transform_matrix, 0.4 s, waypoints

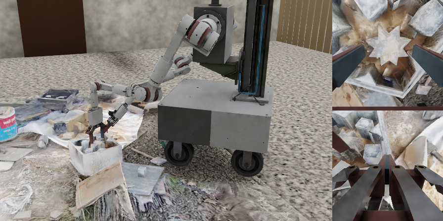R 664 136 150, 53 44 -73, 64 -77 -1, 0. L 645 264 142, 0 0 -100, -29 -96 0, 77. Base. Camera -272 1903 995, 28 -90 -34, -96 -30 0
right matrix: 0.563 0.637 0.526 0.664 0.461 -0.771 0.440 0.136 0.686 -0.005 -0.727 0.150; gripper: 0.000
left matrix: 0.957 -0.289 -0.005 0.645 -0.289 -0.957 -0.001 0.264 -0.004 0.002 -1.000 0.142; gripper: 0.077
base: 0.000 0.000 0.000

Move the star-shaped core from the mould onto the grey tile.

right matrix: 0.576 0.630 0.520 0.663 0.465 -0.776 0.426 0.135 0.672 -0.004 -0.740 0.149
left matrix: 0.958 -0.287 -0.006 0.645 -0.287 -0.958 -0.001 0.264 -0.005 0.002 -1.000 0.136; gripper: 0.078
